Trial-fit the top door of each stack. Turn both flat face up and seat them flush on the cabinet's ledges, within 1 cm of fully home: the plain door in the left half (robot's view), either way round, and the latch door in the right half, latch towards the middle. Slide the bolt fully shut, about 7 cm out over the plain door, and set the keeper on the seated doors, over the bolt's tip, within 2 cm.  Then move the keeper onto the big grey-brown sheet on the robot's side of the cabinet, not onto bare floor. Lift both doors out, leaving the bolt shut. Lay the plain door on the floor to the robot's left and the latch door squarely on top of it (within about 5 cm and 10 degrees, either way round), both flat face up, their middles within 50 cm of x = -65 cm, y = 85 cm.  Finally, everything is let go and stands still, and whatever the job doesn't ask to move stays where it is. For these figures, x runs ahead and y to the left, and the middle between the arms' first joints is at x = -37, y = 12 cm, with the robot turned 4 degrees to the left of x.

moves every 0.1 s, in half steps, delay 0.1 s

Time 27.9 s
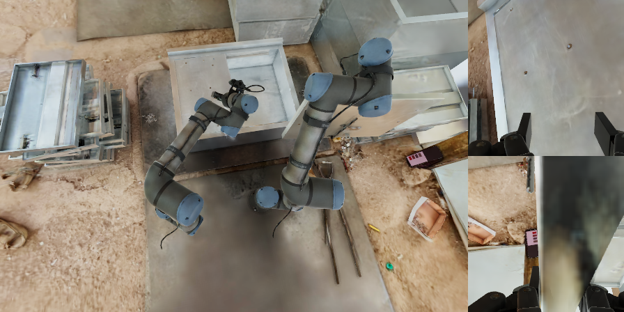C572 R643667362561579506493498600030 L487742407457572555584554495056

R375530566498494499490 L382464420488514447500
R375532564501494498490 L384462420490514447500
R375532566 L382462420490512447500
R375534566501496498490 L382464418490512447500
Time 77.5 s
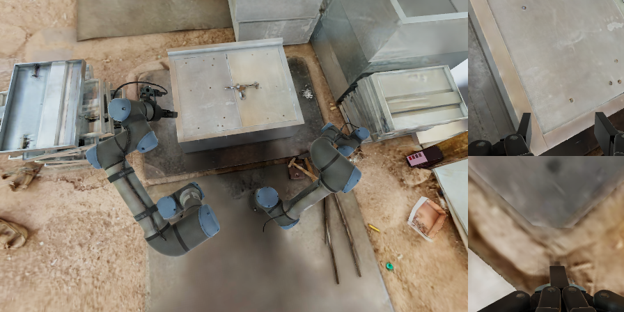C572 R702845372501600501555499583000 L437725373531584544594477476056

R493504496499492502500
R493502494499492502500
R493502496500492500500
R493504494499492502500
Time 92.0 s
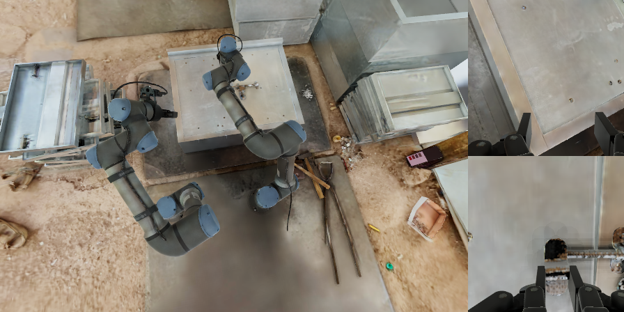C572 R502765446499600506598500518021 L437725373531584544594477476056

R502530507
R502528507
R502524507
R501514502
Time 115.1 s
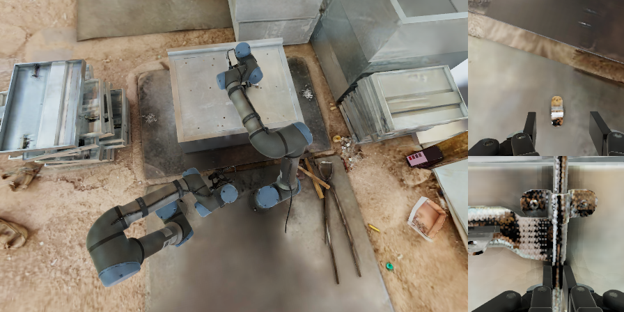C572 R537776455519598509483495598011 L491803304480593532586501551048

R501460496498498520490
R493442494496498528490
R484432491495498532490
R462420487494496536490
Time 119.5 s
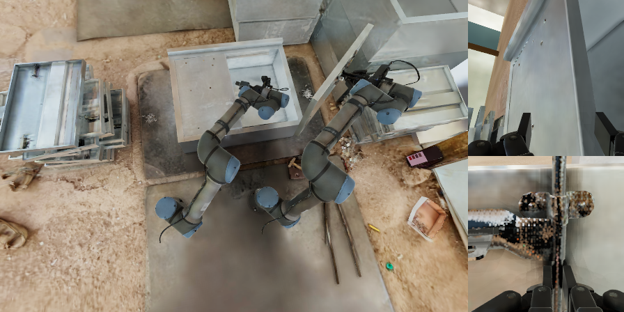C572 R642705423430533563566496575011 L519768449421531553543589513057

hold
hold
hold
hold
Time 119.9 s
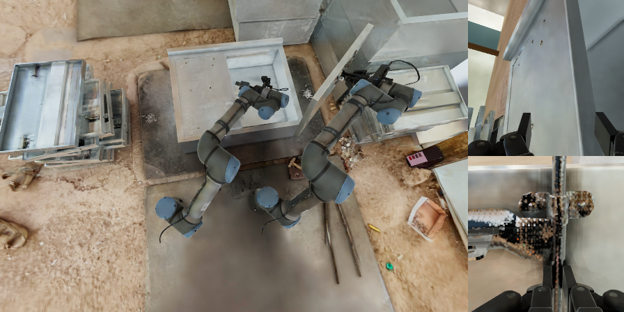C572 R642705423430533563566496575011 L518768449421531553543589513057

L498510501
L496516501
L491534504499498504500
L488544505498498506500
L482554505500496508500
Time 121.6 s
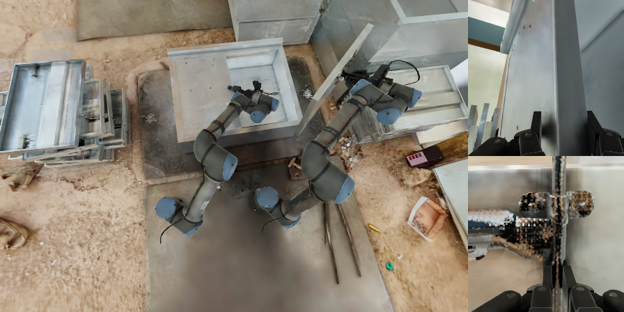C572 R642705423430533563566496575011 L507780451417525551536592513039

L499504496498500499461
L499504496498500499461
L501504498
L501504498
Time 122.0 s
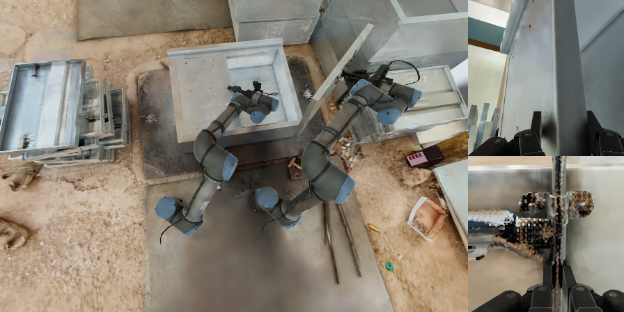C572 R642705423430533563566496575011 L507780450418525551536592513039

L501504498
L501504498
L501504498
L501504498
L501504498
L501504498
L501504498
L501504498
L501504498
L501504498
L501498496
L502492494
L505470491499502498490
L507450490
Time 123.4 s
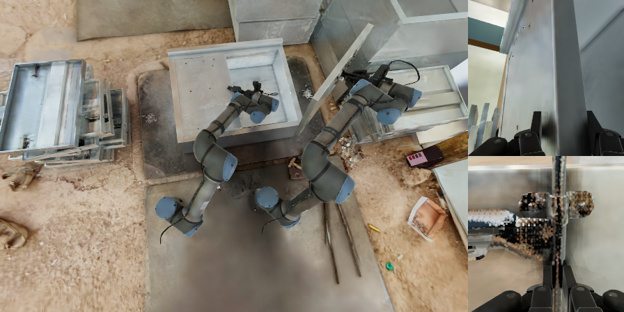C572 R642705423430533563566496575011 L507780450418525551536592512038

L510418488502504494490
L511404491502502492463
L513380491503502488464
L514370494504502487466
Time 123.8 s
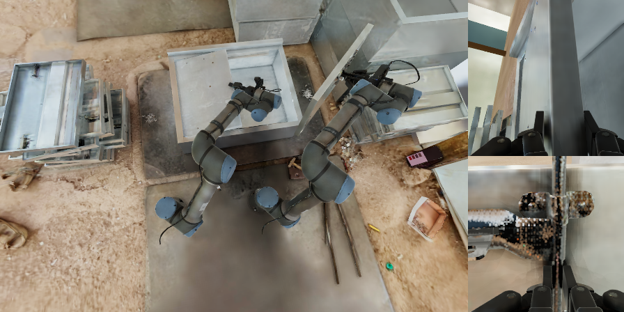C572 R642705423430533563566496575011 L508766448419528552539591512034

L509360492504502480467
L505356491505502476468
L491352489506502464469
L479352488508502457470
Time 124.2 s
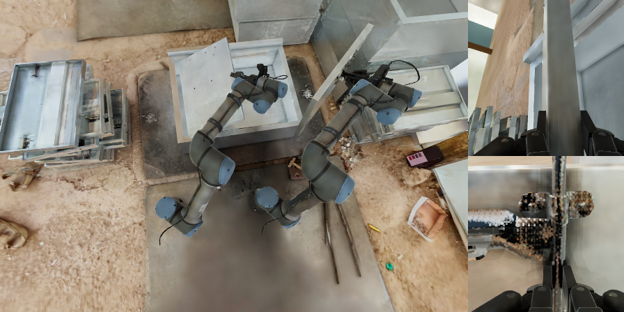C572 R642705423430533563566496575011 L510742447424537553551585514030

L455356483510502445490
L441364481513504441490
L415382477513504439490
L401396475513504439490
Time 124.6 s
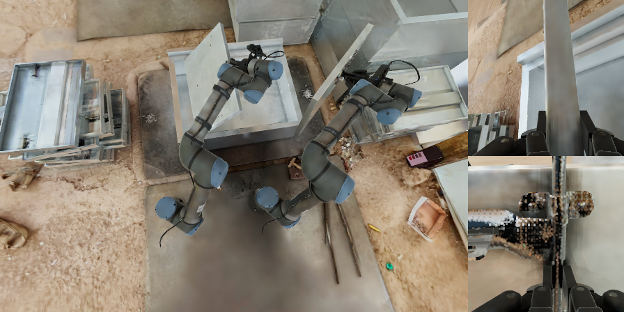C572 R642705423430533563566496575011 L502718444441557558577562517030

L381418472510502443490
L375432472510504445490
L369452472510502451490
L370464473510502453490
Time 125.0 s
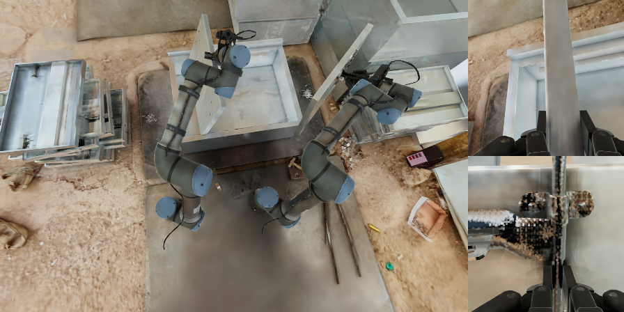C572 R642705423430533563566496575011 L481704440466570562594530519030

L384476475509502461490
L396482478508502467490
L425488485507502477514
L445488488504500485512
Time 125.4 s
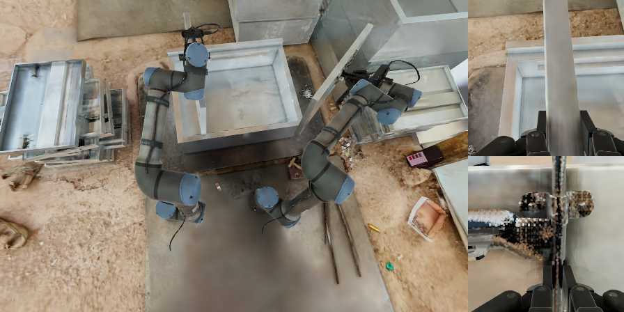C572 R642705423430533563566496575011 L460701436484573566598505518030

L476496495504502493512
L488504497501500496508
L498512499
L501510498
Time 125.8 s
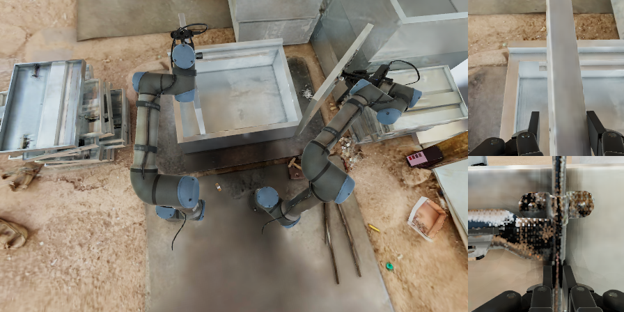C572 R642705423430533563566496575011 L455701435488573567598500518042

L500508500
hold
hold
hold
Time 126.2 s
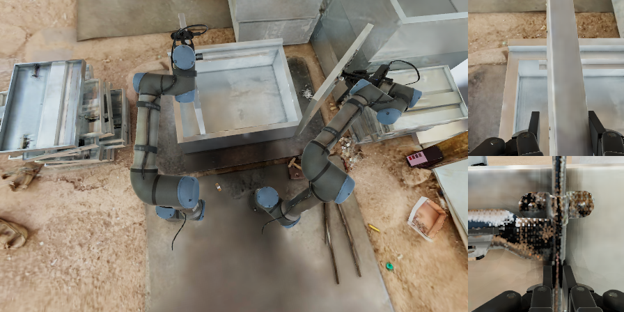C572 R642705423430533563566496575011 L455702435488573567598499518042

L501500498500500500460
L501500498500500500460
L501500498500500500460
L500500500500500500470
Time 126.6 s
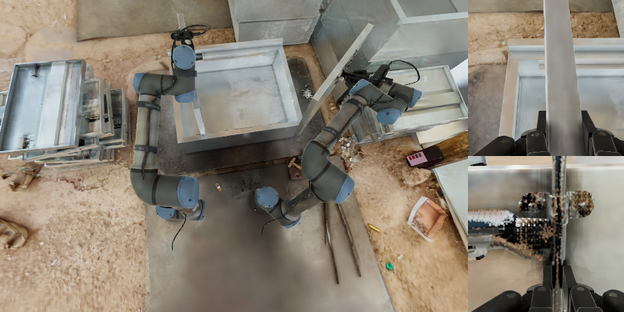C572 R642705423430533563566496575011 L455702435488573567598499518030

L500500500500500500470
L500500500500500500470
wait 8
L500490500
L500482500
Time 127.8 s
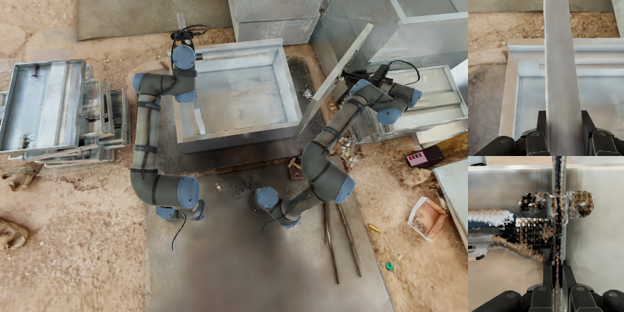C572 R642705423430533563566496575011 L455702435488573567598499518030

L494456492502494499490
L486436483503488497490
L465410463504476495490
L448402449502470492490
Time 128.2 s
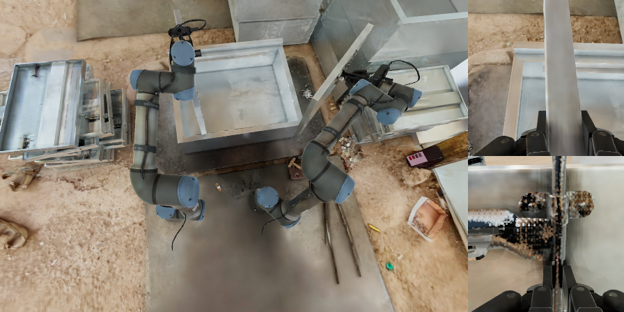C572 R642705423430533563566496575011 L454695433486573566597498523030

L418398432499466496490
L400396423498468499490
L382402418494474507490
L379406421491478508490
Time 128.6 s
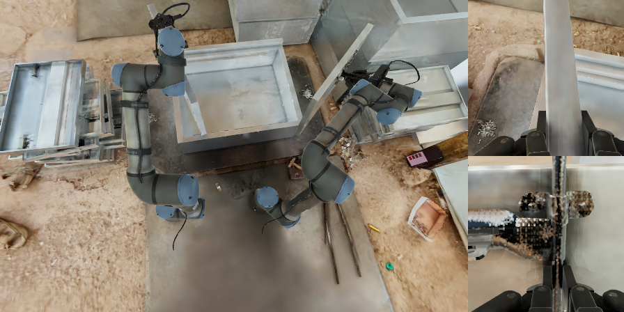C572 R642705423430533563566496575011 L439678421474575561591497542030

L373418421491482508490
L370426423491480508490
R491500504 L365450421494478507490
R481500507 L363458419496474505490
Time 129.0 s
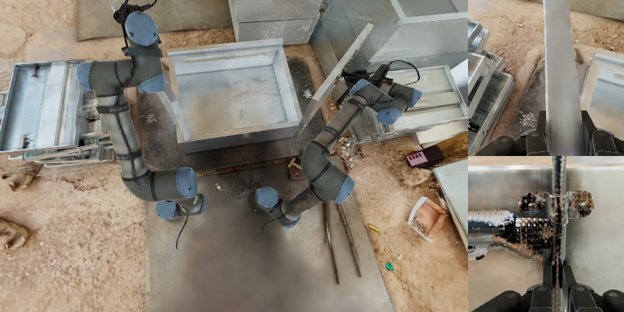C572 R642705423430533563566496575011 L416664407463577553585504553030

R452498521500494500490 L355480418499472502490
R431494530501490498490 L356484416502472501490
R399492548501486498490 L354490416502472501490
R382492555501484498490 L354490416502472501490
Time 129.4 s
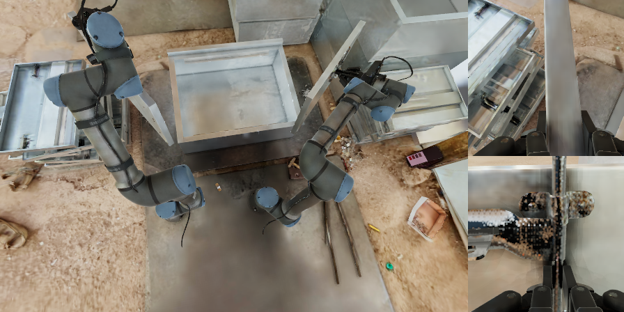C572 R633705427427533561563496578011 L389660392454577544574505567030

R368490562500482500490 L353490418500472500490
R368492562501482498490 L353492418500472500490
R368492562499482498490 L354492416500472500490
R367492563501482498490 L354492416501472502490
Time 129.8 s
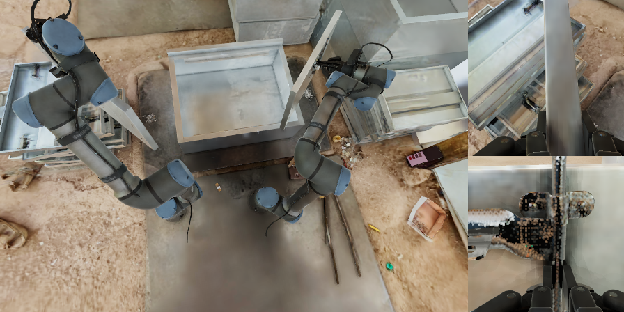C572 R610704439422533552554495584011 L362660377447577535561505579030

R365492555500482500490 L356490414501472502490
R365498548500482500490 L358490415501472502490
R361502533499480498490 L370492404502470501490
R359504526499480498490 L381496395500468500490
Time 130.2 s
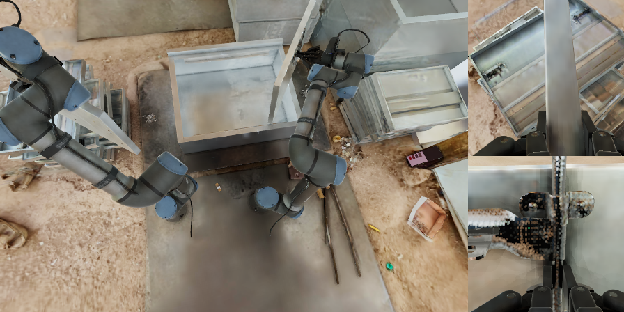C572 R585703448416534543544495590011 L336659361441577525545505589030

R353502511501482498490 L399496375500466500490
R353502503501482498490 L413498362499464502490
R353502497501482496490 L425502349499464502490
R355502497499482496490 L431500349501464502490
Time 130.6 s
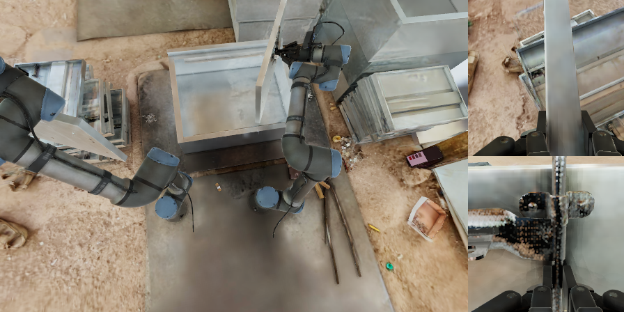C572 R559704451412535532532495594011 L317659338437577512525505597030

R367502499499484498490 L433498345499464502490
R382502499501486498490 L434498346501462502490
R419500499500490500490 L435500344499462502490
R442502500500492500490 L435500344500462500490
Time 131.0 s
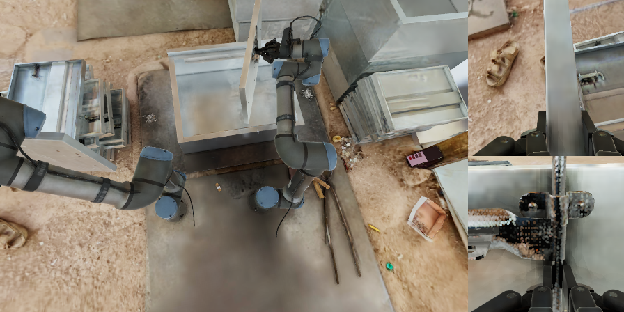C572 R535704451410537523523494597011 L305660310436577497501505600030

R475502501 L434502346500464500490
R487500500 L436504346500464500490
L452516344499464502490
L464524346499464502490
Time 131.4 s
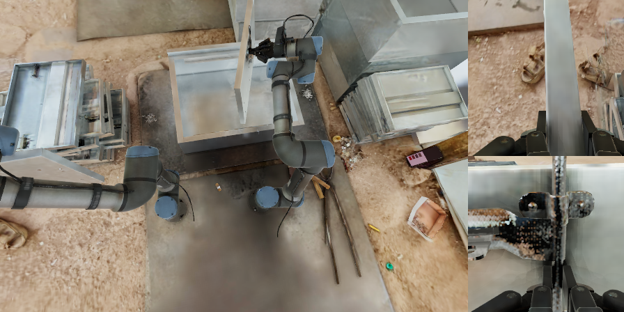C572 R530705451409537521520495598011 L293661282439577482478505597030

L487540344499466502490
L499546346499468502490
L512554343499470502490
L512554345499470502490
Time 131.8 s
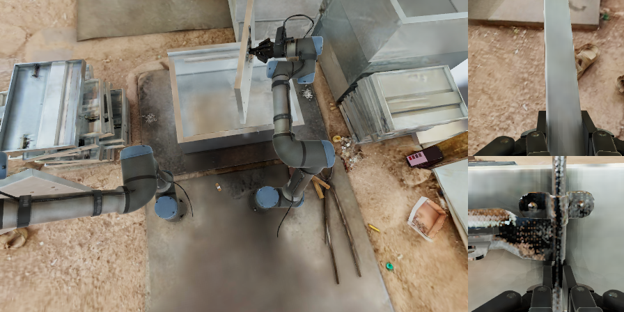C572 R530705451409537521520495598011 L290669254444577469458505591030

L516558346499470502490
L516558346500470500490
L514552360500474500490
L511544376499476502490
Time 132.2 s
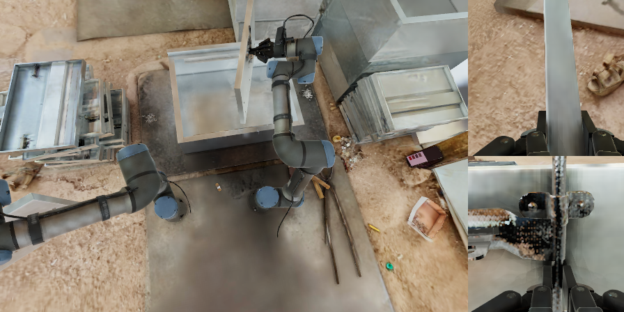C572 R530705451409537521520495598011 L293681225451577459441505581030

L506532414499484502490
L505520439498488501490
L502506471
L500502487
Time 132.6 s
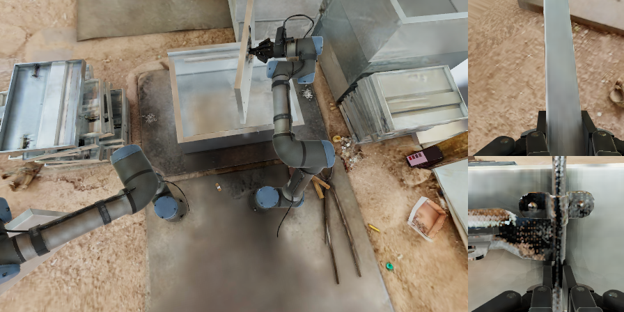C572 R530705451409537521520495598011 L294687210455577454434505575030

L498496499
L498496499
L501496498
L501494498
L500494500
L500494500
L500496500
L500496500
L500496500
R488510499501498498490 L509506490
R475520499499496496490 L518516482500496500490
R445542496499492489490 L538540463500494500490
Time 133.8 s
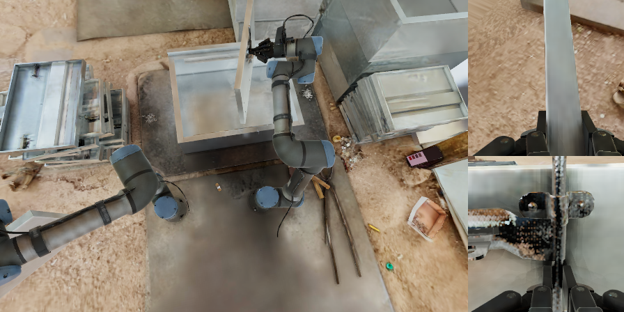C572 R529705451409537520519494598011 L295688208455577454433505574030

R424556495499488483490 L550556450499490502490
R393572488498480472490 L570580431499488502490
R377574485497476466490 L577588422499486502490
R365570477499470454490 L585596416500486500490
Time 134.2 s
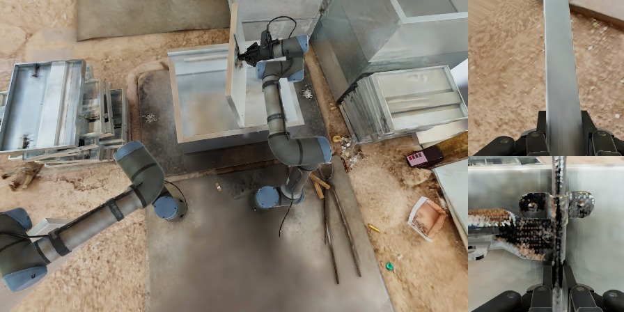C572 R514716450413549512510494599011 L305700199458577451428505569030

R365568476501470448490 L582594418499486502490
R369570470503472440490 L582596418499484502490
R375576470505478439490 L582596418499484502490
R389588474506486435490 L583594416500484500490
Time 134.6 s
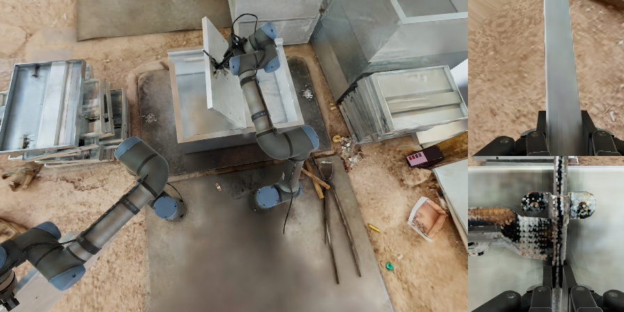C572 R490728445433575498490493599011 L320718183463577448422504562030

R398592479508492438490 L583596416499486502490
R413598485509498440490 L569594426498488499490
R420598489510500445490 L558594436497488497490
R433598493509502448490 L518588466493490490490
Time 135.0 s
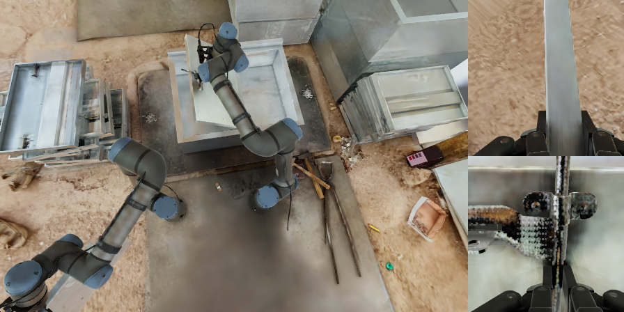C572 R472745441467594500482494598011 L334737169468577445417504555030

R441596495508504450490 L494590486490492485490
R455590497509504455490 L447584524484498477490
R463584500508504459490 L428582540482498470490
R473572500506502464490 L405578556480500467490
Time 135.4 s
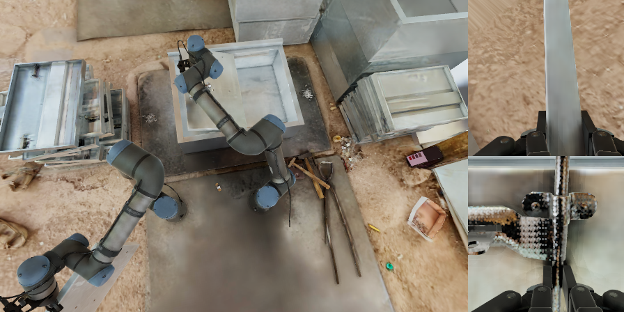C572 R461762440497600505482494598011 L331753168479575438416518551030

R477566502505502468490 L405576554478500467490
R483550501505500476490 L402572557479500465490
R487540502506500481490 L402568557478500462490
R494526500503500488490 L402566557478500462490
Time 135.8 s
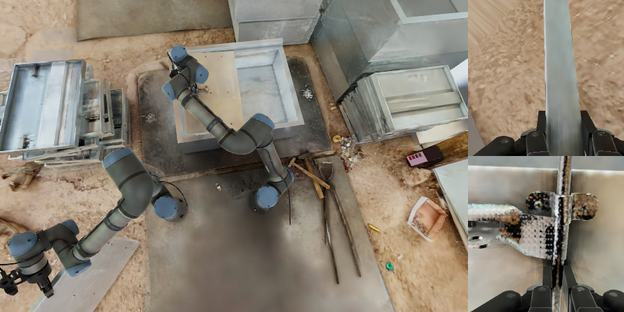C572 R457771440514599508482494598012 L313767178495569428422542547030

R500500500500500500490 L500500500500500500490
R500500500500500500490 L500500500
R506494500 L483512508
R506492500 L495506503
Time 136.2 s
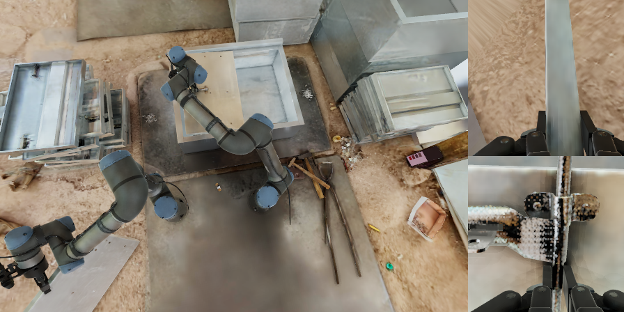C572 R457772440515599509482494598011 L310768180497568427423546546030

R506492500
R504496501
R502496501
R502496501
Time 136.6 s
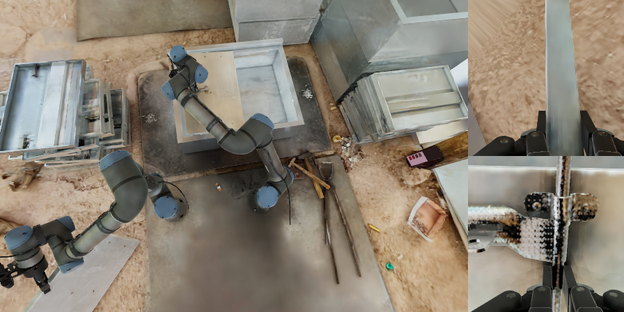C572 R457771440514599508482495598011 L310768180497568427423545545030

hold
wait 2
L490510505498500493490
L482516511495500488490
L462532524491500481490
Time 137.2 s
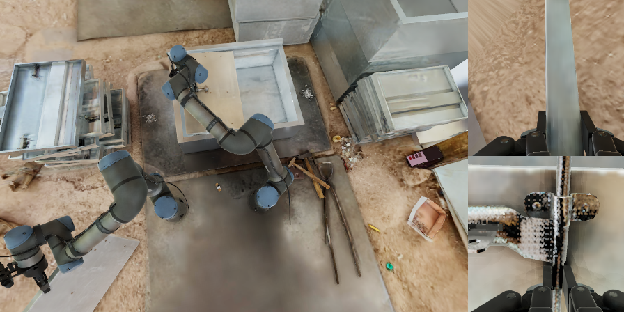C572 R457771440515599508482494598011 L309769181498567426424547545030

R501498498500498500490 L449544531488500476490
R501498496 L429564542482502470490
R501498496500496500490 L425574545479502465490
R499500496 L423586549479500465490
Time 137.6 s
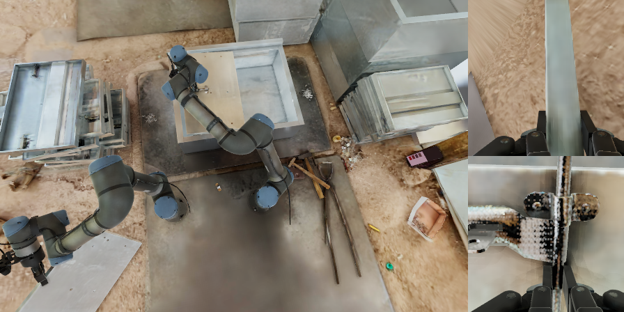C572 R458771440515599508482494598011 L299778187508560420433563540030

L427588543481500465490
R498504499501500498490 L432596541482500470490
R498506501 L435600537483500472490
R498512501502500494490 L444604536487500480490
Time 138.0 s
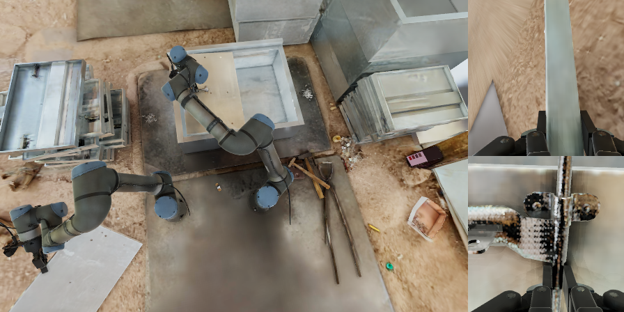C572 R458771439515598509481494598011 L286794195519547414449580532030

R498518501502500494490 L447606532492500485490
R498520501502500492490 L454606528496500493490
R498518501 L457604525
R498514501499500496490 L467600522
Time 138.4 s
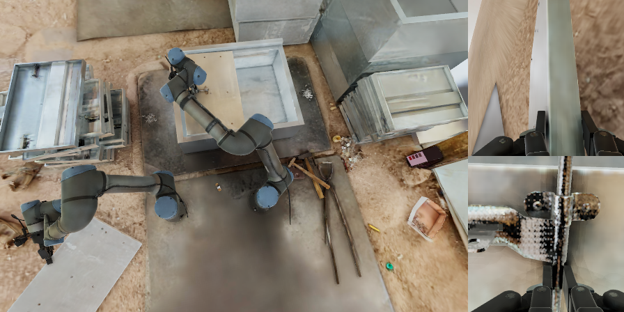C572 R457772439518598510480493598011 L277813201523540411456585527032

R498514499 L470596518501500502490
R498514499 L477584514
R498514499 L482578511
R500514500 L487562509
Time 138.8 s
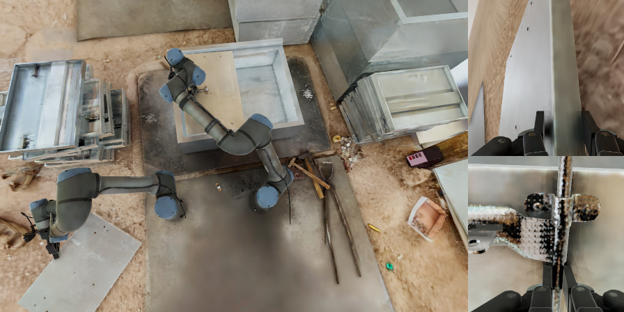C572 R457772439519598511480493598011 L272830204523541412455585528034

R500514500 L490552505
R500514500 L493530502
R498514499 L495520503
R498514499 L498508501
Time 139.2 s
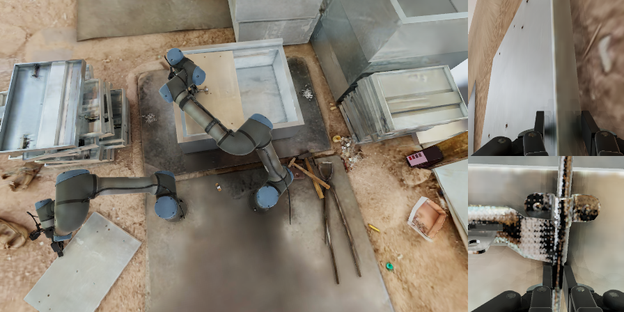C572 R457772439519598511480493598011 L271839205523541412455585528034

R500514500 L498504501
R500514500
R500514500
R500514500
R498514499
R498514499
R500514500
R500512500 L502500501500500500515
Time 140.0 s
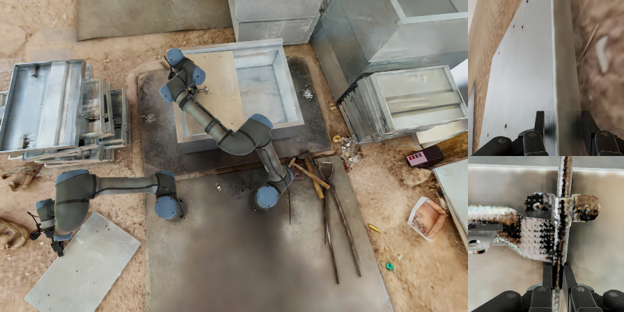C572 R457772439519598511480493598011 L270839205523541412455585528033

R500510500 L502500501500500500515
R501506498 L499498502500500500515
R503500497 L499498504502500501513
R500500500500500500490 L500500500500500500500
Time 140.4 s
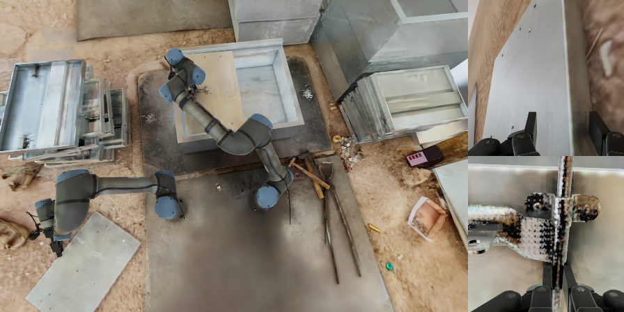C572 R457772439519598510480494598011 L270838204523540411454585527047

R500500500
L503490497
L502490499
L502492499
